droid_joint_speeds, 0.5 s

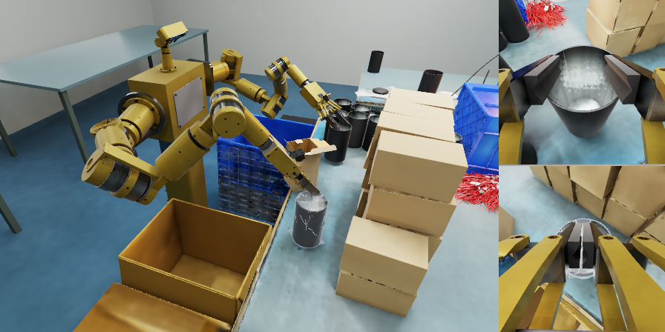R joints 10 34 35 -71 83 94 -6, 635 -379 198, 53 37 -76, 57 -82 0, 2. L joints 14 89 -48 -86 -18 94 -36, 671 115 170, 77 -36 -52, -42 -91 0, 51. Camera 695 -1071 736, -28 78 -56, 94 34 0

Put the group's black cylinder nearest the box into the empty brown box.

[0.00, 0.00, 0.00, 0.00, 0.00, 0.00, 0.00, 0.96, -0.23, -0.01, -0.14, 0.20, -0.28, -0.03, 0.22, 0.00]
